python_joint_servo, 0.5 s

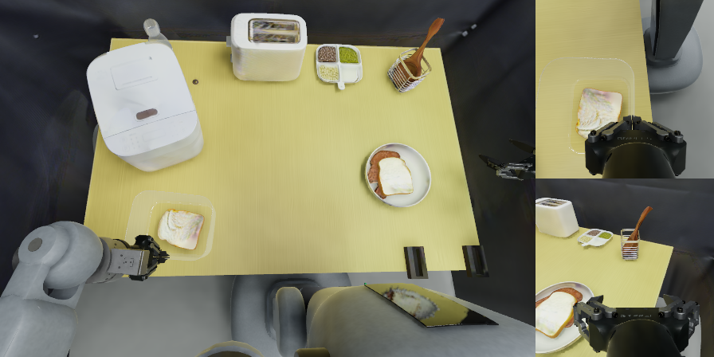R joints -98 46 67 105 23 -32 -50, 414 -457 165, 73 32 -60, 41 -91 1, 102. L joints 152 -37 -91 -127 5 -3 72, 144 399 108, 1 -26 -97, -100 8 -3, 2. Camera 147 197 846, 26 -6 -96, -2 -100 6
right.servo_j([-1.717, 0.807, 1.174, 1.825, 0.409, -0.554, -0.866])
right.gripper.move(0.102)
left.servo_j([2.656, -0.645, -1.581, -2.211, 0.084, -0.053, 1.253])
left.gripper.move(0.002)

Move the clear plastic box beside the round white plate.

left.servo_j([2.607, -0.378, -1.517, -2.287, 0.078, 0.026, 1.249])
left.gripper.move(0.000)
